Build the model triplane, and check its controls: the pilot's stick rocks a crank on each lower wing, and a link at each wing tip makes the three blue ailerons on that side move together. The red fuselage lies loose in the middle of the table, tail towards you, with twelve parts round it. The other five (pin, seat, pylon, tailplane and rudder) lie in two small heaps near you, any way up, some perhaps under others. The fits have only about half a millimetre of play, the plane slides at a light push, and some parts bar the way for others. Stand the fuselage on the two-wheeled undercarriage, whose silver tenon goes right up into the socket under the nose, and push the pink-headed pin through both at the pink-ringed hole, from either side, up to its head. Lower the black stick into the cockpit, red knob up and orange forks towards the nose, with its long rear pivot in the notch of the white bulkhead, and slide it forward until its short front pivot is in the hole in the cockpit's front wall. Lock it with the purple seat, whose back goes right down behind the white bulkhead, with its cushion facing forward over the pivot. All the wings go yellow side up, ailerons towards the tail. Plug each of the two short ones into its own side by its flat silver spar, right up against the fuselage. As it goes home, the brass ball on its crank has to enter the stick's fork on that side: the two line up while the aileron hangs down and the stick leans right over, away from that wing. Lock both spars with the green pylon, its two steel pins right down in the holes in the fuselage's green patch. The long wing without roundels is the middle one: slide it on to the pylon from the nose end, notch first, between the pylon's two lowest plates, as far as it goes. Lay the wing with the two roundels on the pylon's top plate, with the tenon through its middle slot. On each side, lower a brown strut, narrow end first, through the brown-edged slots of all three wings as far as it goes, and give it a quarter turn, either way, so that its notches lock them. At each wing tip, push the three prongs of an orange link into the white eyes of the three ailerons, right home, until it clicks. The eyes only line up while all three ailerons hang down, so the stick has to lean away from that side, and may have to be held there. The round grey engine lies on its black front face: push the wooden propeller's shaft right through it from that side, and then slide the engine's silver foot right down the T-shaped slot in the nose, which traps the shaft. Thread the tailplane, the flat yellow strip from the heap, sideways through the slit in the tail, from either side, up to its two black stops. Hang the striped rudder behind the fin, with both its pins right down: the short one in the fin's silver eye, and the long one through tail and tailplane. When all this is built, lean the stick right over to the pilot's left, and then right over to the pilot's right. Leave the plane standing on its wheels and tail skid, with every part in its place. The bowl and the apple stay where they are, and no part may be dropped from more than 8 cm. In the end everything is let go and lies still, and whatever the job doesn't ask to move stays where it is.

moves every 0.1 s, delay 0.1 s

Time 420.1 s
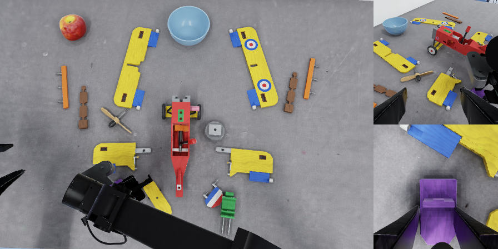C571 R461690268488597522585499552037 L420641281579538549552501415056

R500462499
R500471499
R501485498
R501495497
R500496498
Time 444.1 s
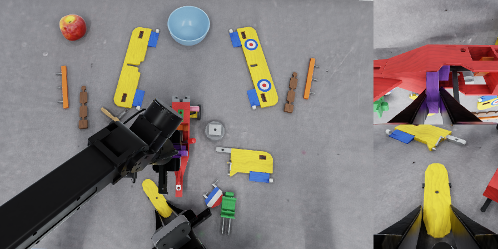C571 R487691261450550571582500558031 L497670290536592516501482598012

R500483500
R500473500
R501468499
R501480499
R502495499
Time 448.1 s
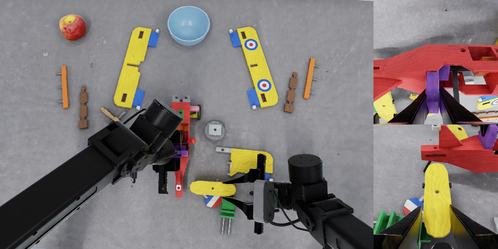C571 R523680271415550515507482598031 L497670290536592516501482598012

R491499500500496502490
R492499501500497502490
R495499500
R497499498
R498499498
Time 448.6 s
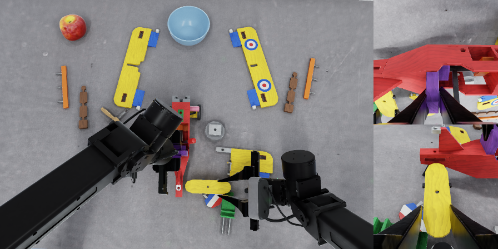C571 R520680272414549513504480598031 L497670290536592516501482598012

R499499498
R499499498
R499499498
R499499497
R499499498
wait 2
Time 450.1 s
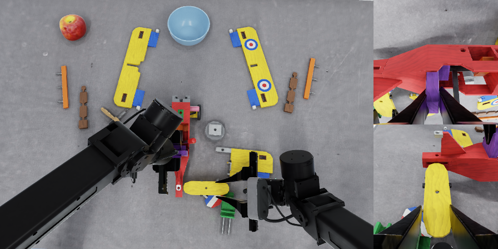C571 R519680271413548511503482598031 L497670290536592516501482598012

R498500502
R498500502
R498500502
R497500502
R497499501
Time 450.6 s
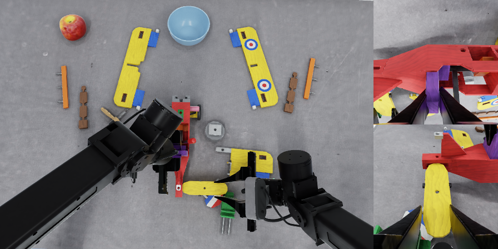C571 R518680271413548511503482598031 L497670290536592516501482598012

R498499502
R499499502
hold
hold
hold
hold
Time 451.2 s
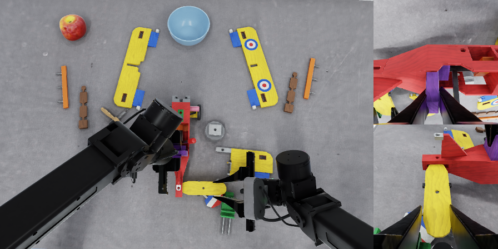C571 R518680271413548512503482598031 L497670290536592516501482598012

hold
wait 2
R497500500
R493499500
R490499500
R488499500
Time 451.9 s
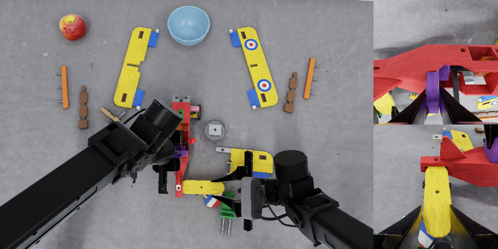C571 R515679271414549512503481598031 L497670290536592516501482598012

R487499500
R486499500
R486499501
R486499501
R486499500
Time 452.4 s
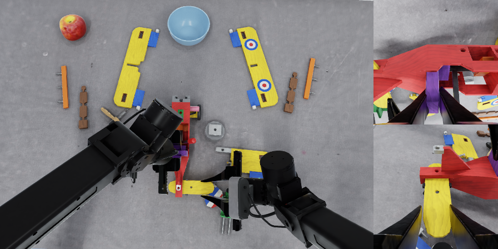C571 R509679271414549512503481598031 L497670290536592516501482598012

R487499500
R491499500
R491499500501498501490 L503499500
R490499499 L504499499499500497490
R490498499 L505499499499500497490
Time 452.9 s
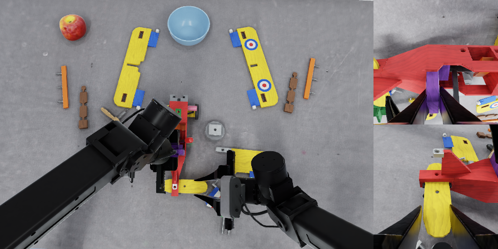C571 R506680272414549513504482598031 L495670291533593518501481598012

R489498498 L507499498499500496490
R488497498 L508499497499501496490
R489497497501498502490 L509499497499501496490
R491496497501497502490 L510499497498501496490
R494497497502497502490 L511499496498501495490
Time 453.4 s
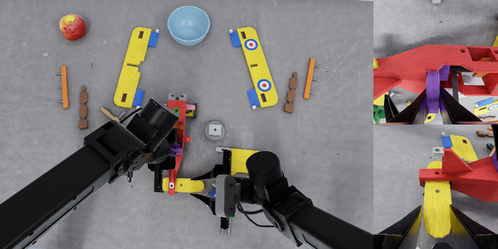C571 R504680272414550514505482598031 L494670291532593519501480598012

R496498497501497501490 L511499496498501495490
R495497497502497501490 L511499496498501495490
R495498497501497501490 L511499496498501495490
R495498497501497502490 L511499496498501495490
R495498497501497502490 L511499496498501495490
R495497497501497502490 L511499496498501495490
R495497497501497501490 L511499496498501495490
R495497497501497501490 L511499496498501495490
R495498496501497501490 L511499496498501495490
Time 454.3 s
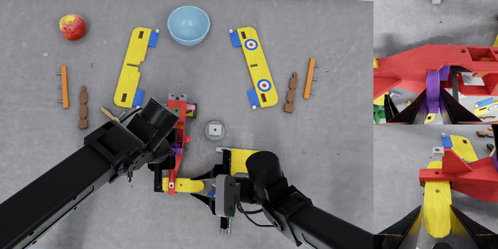C571 R504680272414550513505483598031 L494670291532593519501480598012

R495498496502498501490 L511499496498501495490
R495498497502498501490 L511499496498501495490
R495497497501497502490 L511499496498501495490
R495497497501497502490 L511499496498501495490
R495497497501497502490 L511499496498501495490
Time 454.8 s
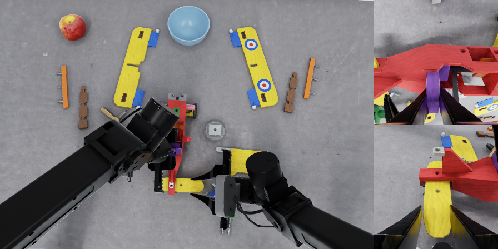C571 R504680272414550514505482598031 L494670291532593519501480598012

R498498497500500499490 L511499496498501495490
R500499498500504496490 L511499496498501495490
R497498498500503496490 L511499496498501495490
R494497499500501497490 L511499496498501495490
R492497500500498498490 L511499496498501495490
R489496501501496499490 L511499496498501495490
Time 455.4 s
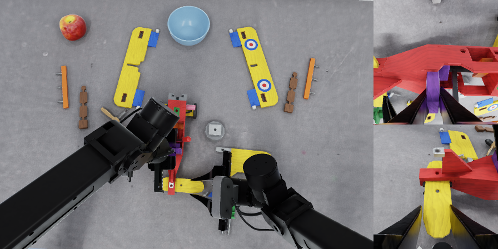C571 R504680272418555516508483598031 L494670291532593519501480598012

R489496500502495502490 L511499496498501495490
R489496500502495504490 L511499496498501495490
R487495499503496505490 L511499495498501495490
R487495498503498506490 L512499495498502495490
R487494497502499505490 L513499494497502494490
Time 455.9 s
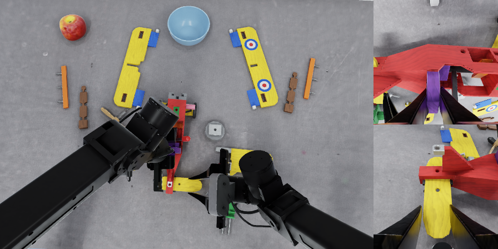C571 R503681273418554516507483598031 L494670292531593520500479598013

R486492497502499504490 L513499494497502494490
R486492497501498502490 L514499493497502494490
R486491497501497501490 L514499493497502494490
R486492496501496502490 L515499493496502493490
R485492497502495504490 L515499492496502493490
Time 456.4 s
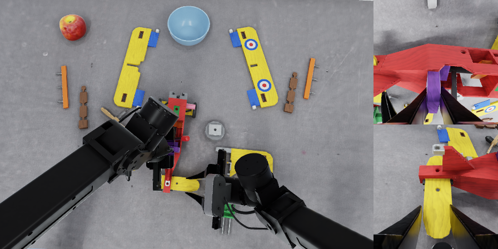C571 R502681273419556518510483598031 L493670292530593521500478598013

R486492497502494505490 L515499492496502493490
R487492496502494505490 L516499492496502493490
R490493495502495504490 L517499491496503493490
R492494495501496503490 L517499491496503493490
R492494496501496503490 L517499491496503493490
R492494496501495503490 L516499491496503493490
R492494496501496503490 L516499491496503493490
R492494495501496503490 L517499491496503493490
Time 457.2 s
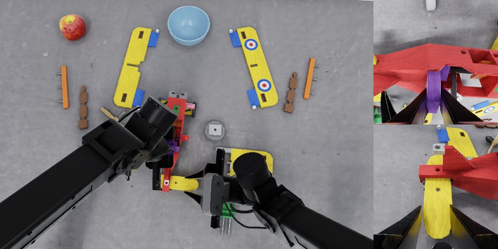C571 R501681274419556518509483598031 L493670293530593521500478598013

R492494495501496503490 L517499491496503493490
R492494496501496503490 L517499490496503493490
R492494496501496503490 L516499491496503493490
R492494495501496503490 L516499491496503493490
R492494495501496503490 L517499491496503493490
R492494495501496503490 L517499491496503493490
R492494496501496503490 L517499491496503493490
R492494496501496503490 L516499491496503493490
R492494495501496503490 L516499491496503493490
R497495496502501504490 L517499491496503493490
R501495497502506504490 L516499491496503493490
R497492498502504503490 L516499491496502493490
R491490500502500500490 L513499492496502494490
R487489502502497501490 L511499492496501494490
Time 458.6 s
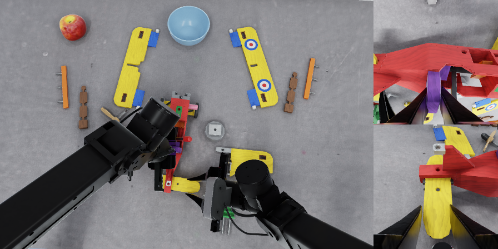C571 R502681272421557522515482597031 L494670292531593520501478598013

R484489503503494502490 L511500492496501494490
R484489503504494505490 L512500492496501494490
R485490502504493507490 L513499492496502494490
R484490501504495508490 L514499491495502494490
R484489499503497509490 L515500490495502494490
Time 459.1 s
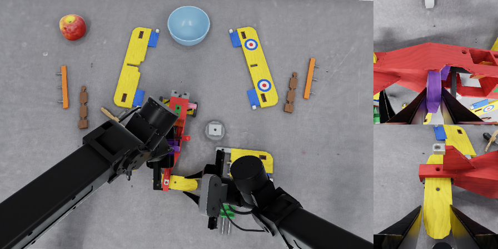C571 R500682274420557521513482598031 L493669293530593522500477597014

R484488498503499507490 L516500488495503493490
R483487497502500506490 L516499488495503493490
R483487497502499503490 L516499488495503492490
R483486497502497502490 L517500488494503492490
R483487498502494504490 L517500488494503492490
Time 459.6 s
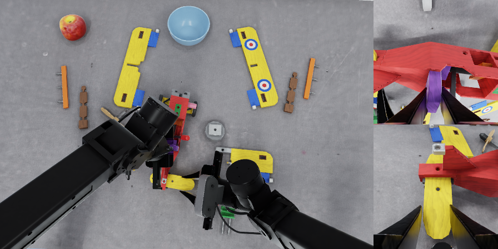C571 R499682274422558525517482597031 L492669293529593523499476597014

R483487498503492506490 L517500487494503492490
R483487498503492507490 L518500487494503492490
R484486497503493507490 L518500487494503492490
R487487496503494507490 L519500486493503492490
R490489496502494506490 L519500486493503492490
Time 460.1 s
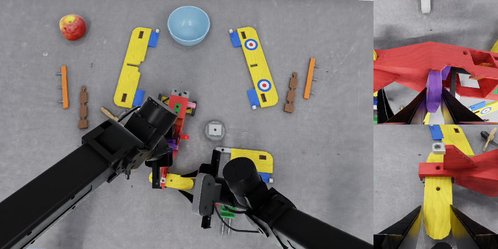C571 R498682275422558524516482597031 L492669294528593523499476597015

R491489496502495506490 L519500486494503492490
R491489496502494506490 L519499486494503491490
R490489496502494506490 L519500486494503491490
R490489496502495506490 L518500486494503492490
R490489496502495505490 L518500486493504492490
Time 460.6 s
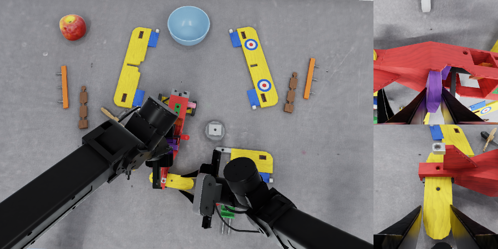C571 R498682275422558524516482597031 L492669294529593523499476597015

R490489497502495505490 L518500486493504492490
R490489496502495505490 L518500486493504492490
R490489496502495505490 L518500486493504492490
R490489496502495505490 L518500486494504492490
R490490496502495505490 L518500486494504492490
R490490496502495505490 L518500487494503492490
R490489496502495505490 L518500486494504492490
R490489496502495505490 L518500486494504492490
R490490496502495505490 L518500487494503492490
R499495497500496501490 L518500487494503492490
R507500498499497497490 L518500487494504492490
R507501498499497496490 L517500487494504492490
R507500497499497496490 L513500488494503493490
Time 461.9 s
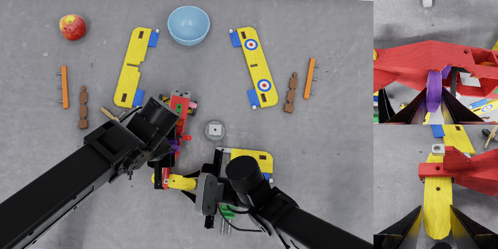C571 R500682274423560522514483598031 L494669293531592522499477597014

R509499496499496495490 L512500488494503494490
R510499495498495495490 L510500489495503495490
R510499495498494495490 L507500490496502497490
R505499496499496497490 L504500492497502498490
R505499496499496498490 L502500494
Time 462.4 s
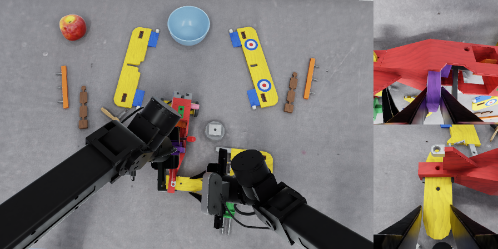C571 R505682273427566516507484598031 L497669291536591519500480598013

R505499497499496497490 L500500496
R506499498499496497490 L500500497
R506498498499497497490
R507498498499497497490 L498501500
R507498498499497497490 L497501501
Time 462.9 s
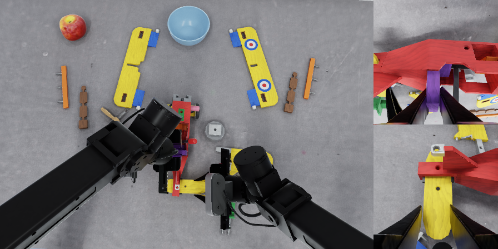C571 R507681271430570511501485599031 L498669290538591516501483598012

R504499499 L495501503
L495501504502499503490
L495501504502498503490
L494501504502498503490
L494501504501498503490
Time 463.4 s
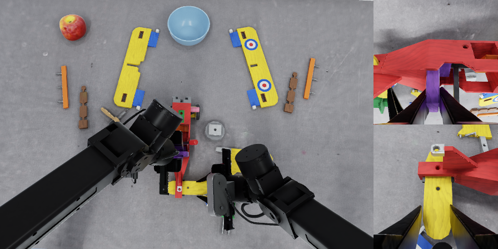C571 R508681271431571510500486599031 L499669289538591515502483599012

L495501504501499502490
L495501504501499502490
L495501504501498502490
L496501503
L496501503
L496501503
L496501503
L497501502
L497501502
L498501502
L498501502
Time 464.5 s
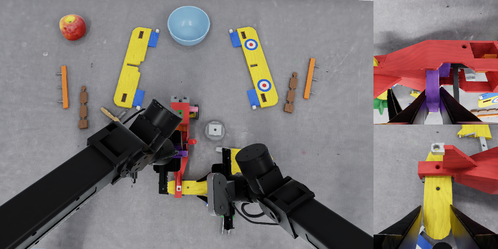C571 R508681271430571510500486599031 L498669290538591516501483598012

L499500502
hold
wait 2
R503500500 L500500501
R506501500 L500500500
R510502499
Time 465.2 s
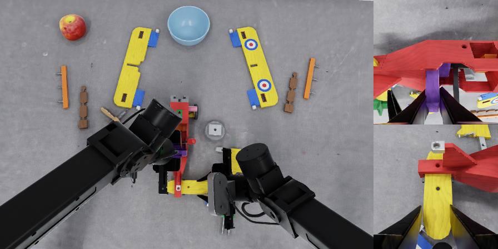C571 R509681272430571510500486599031 L498669290537592516500482598012

R512501499
R514501498
R515502498 L501500499
R516502498 L501500498
R515502497 L501500498
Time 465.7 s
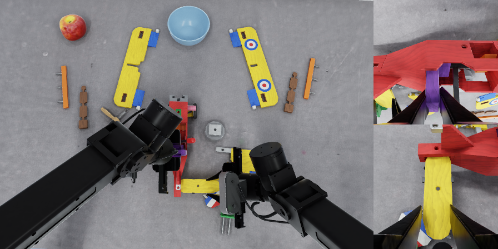C571 R516681272430571511500485599031 L497669290536592517500482598012

R510501496 L502500499
R508501496 L502500499
R509502497 L501499498
R510503497 L501499499
R509503497
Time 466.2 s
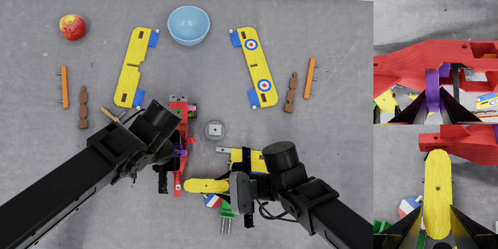C571 R520681272430570511500485599031 L497670290536592517500482598012

R506503496 L499500499499501497490
R503503496 L498500499498502495490
R502502497 L497501499498502494490
R502502497 L497500499499502494490
R502502497 L499500499500502496490
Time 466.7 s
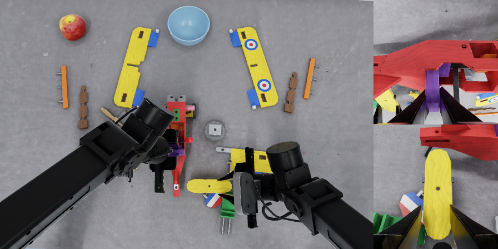C571 R521681272430570510500485599031 L496670290542589515500483599012

R501502497
R501502498
hold
hold
hold
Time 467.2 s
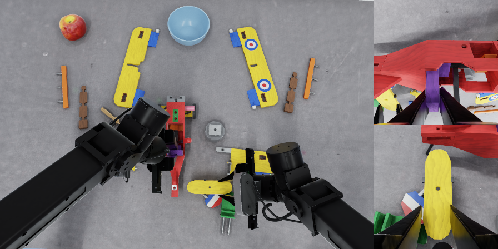C571 R521681272430571510500486599031 L496670290543589515500483599012

L501499500500500500514
L500499500500499500514
L500499500500499500511
hold
L497491499
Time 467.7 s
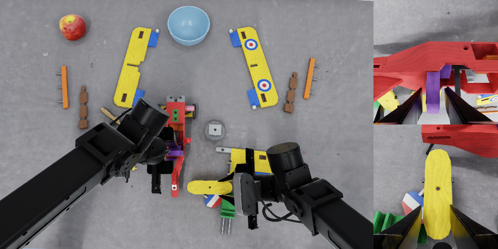C571 R521682272430571510500486599031 L495670290543589515501484599025

L493483498
L491479498502503500500
L491480499503506500500
L494487500505512499500
L497493501507517499500
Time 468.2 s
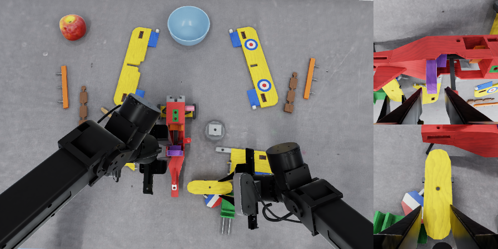C571 R521682272430571510500486599031 L492662289544588515507480598025

L500495502509520499500
L501496503510520499500
L501496503510520499500
L501496504511520499500
L501495505512520498500
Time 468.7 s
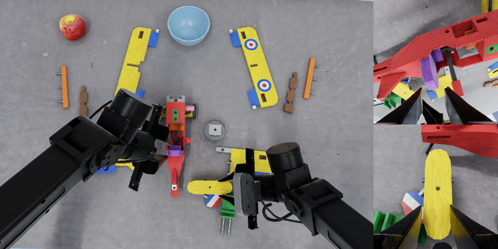C571 R521682272430571510500486599031 L492662289549586511535468588025

L501495505512520498500
L501495505512520498500
L502495505513520498500
L502495505514520497500
L502494506514520497500
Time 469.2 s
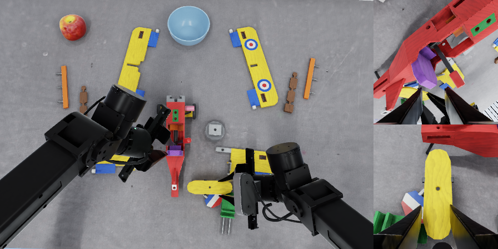C571 R521682272430571510500486599031 L492661290555583510558454567025

L502495505514519497500
L502495505514519497500
L502495505514519497500
L501495505514519497500
L501495505515519497500
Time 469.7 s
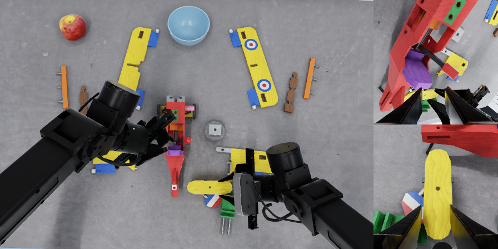C571 R521682272430571510500486599031 L492660291560579507572442538025

L502494505516519497500
L502493505516518496500
L502494505516518496500
L502494505516518496500
L502494505516518496500
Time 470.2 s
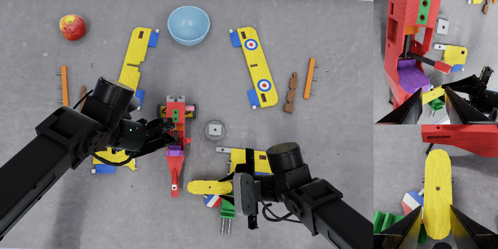C571 R521682272430571510500486599031 L493658292566575507575434504025

L501494505518519496500
L501494505519520496500
L502493505521522495519
L502492505523523495519
L502492506526525494511
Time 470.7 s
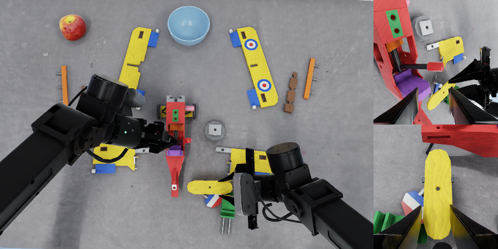C571 R521682272430571510500486599031 L492657294571570505567435463042

L502492506528526494500
L501491505531527493500
L501491505532527493500
L501491505534527492500
L501490505535527492500
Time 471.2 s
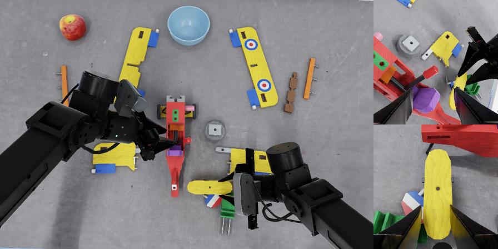C571 R521682272430571510500486599031 L492655296578562504537458417044

R500490500 L501489505535527492500
R500480501 L501489505536526492500
R503468505501501500490 L501489504535524492500
R505462508502502499490 L500490504535522492500
R504458516503505497490 L500491503528518493500
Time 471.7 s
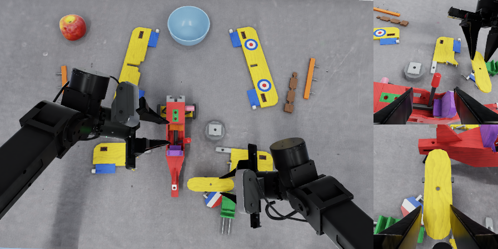C571 R522671274430571512501484599031 L492652298585552503500506400044

R502456523504506496490 L500492502522514494500
R493461531505508496490 L501493501515509496500
R484466536505508495490 L501494501511507496500
R479482534504508496490 L501496500507505497500
R478494529503507497490 L501496500504503497500
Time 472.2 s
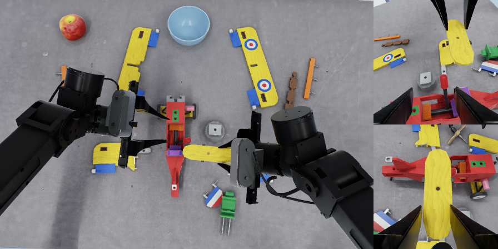C571 R517653288437573526510474596031 L491651298588548502486529405044

R482500522502505498490 L501496500502502498500
R486498518503504499490 L501496500
R492497513502503500490 L501496499
R494498509 L501495500
R497498506 L501497500
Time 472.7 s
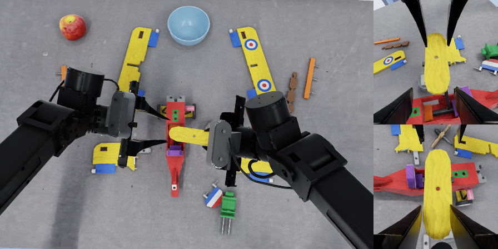C571 R511654295440574530514473595031 L491651298588547502485530406044

R498498504 L500498500
R499498504
R499498503
R499498503
R499499503
R499499503
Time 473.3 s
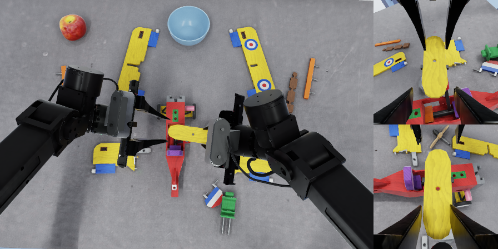C571 R511653295440574530514473595031 L491650298588547501485531406044

R499499502
hold
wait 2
L505502500
L509505500
L509505500
